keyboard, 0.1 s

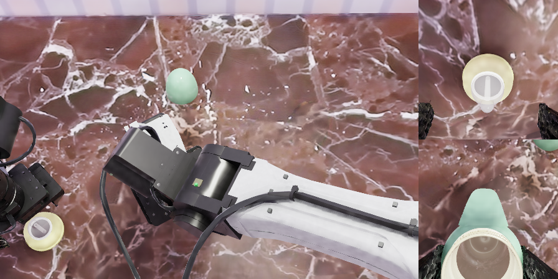R -76 655 246, -24 87 44, 87 0 49, 63. L -293 692 198, -1 100 0, 71 1 70, 89. Camera 761, -2 90 43, 100 2 0

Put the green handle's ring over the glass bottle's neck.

R> f1 z21
